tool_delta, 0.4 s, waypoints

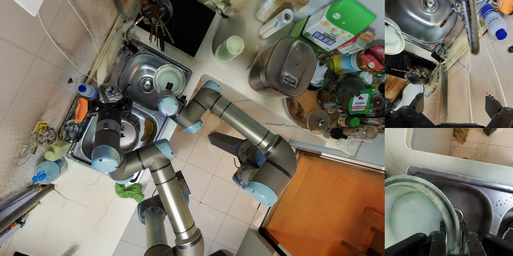R 90 1156 87, 5 98 21, -26 21 -94, 21. L -132 906 69, -5 72 69, -100 1 -8, 87. Camera 1555, 19 98 -7, 98 -19 0

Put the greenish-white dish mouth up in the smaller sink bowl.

R448507624501495479480 L500500500500500500501
